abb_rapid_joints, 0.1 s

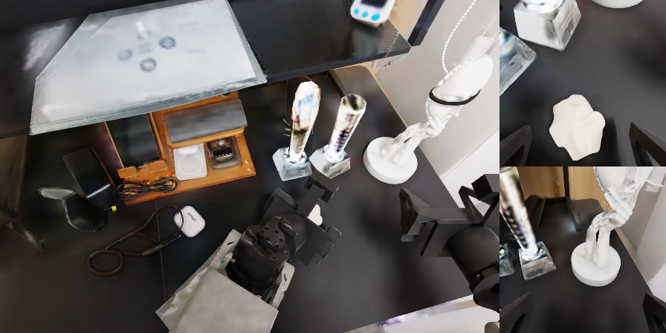R joints 31 -4 -2 125 -4 -26 0, 445 -244 146, 93 0 -38, 0 -100 2, 89. L joints -9 8 -29 -105 -9 45 16, 457 -70 36, 54 -49 -68, -67 -75 0, 82. Camera 241 43 562, 53 -1 -85, -1 -100 0
T_ROB_R: MoveAbsJ [30.7,-4.4,-1.8,125.2,-3.8,-26.5,-0.4], vmax, fine, tool0;
T_ROB_R: g_MoveTo 89.0;
T_ROB_L: MoveAbsJ [-8.9,7.7,-29.4,-104.9,-9.0,45.1,16.2], vmax, fine, tool0;
T_ROB_L: g_MoveTo 82.0;

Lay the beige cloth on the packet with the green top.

T_ROB_R: MoveAbsJ [30.7,-4.4,-1.9,125.4,-3.9,-26.7,-0.3], vmax, fine, tool0;
T_ROB_L: MoveAbsJ [-8.6,6.9,-29.2,-103.7,-9.1,44.9,15.9], vmax, fine, tool0;
T_ROB_L: g_MoveTo 81.3;
